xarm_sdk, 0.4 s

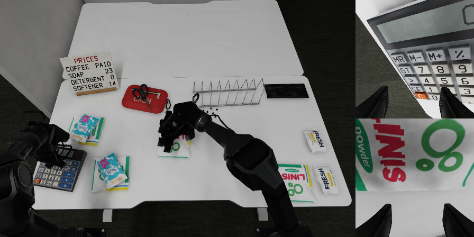R 368 72 54, 0 42 -91, -100 2 1, 51. L 271 496 77, -8 41 -91, -48 -81 -32, 52. Camera 14 -7 861, 48 2 -88, 0 -100 -2
right.set_servo_cartesian([368.0, 71.8, 54.0, 179.4, 24.6, -91.3])
right.set_gripper_position(438)
left.set_servo_cartesian([270.6, 496.0, 77.2, -160.3, 15.4, -25.2])
left.set_gripper_position(441)

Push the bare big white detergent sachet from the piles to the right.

right.set_servo_cartesian([367.9, 71.8, 54.0, 179.4, 24.6, -91.3])
right.set_gripper_position(443)
left.set_servo_cartesian([272.6, 502.3, 70.7, -160.6, 16.0, -25.4])
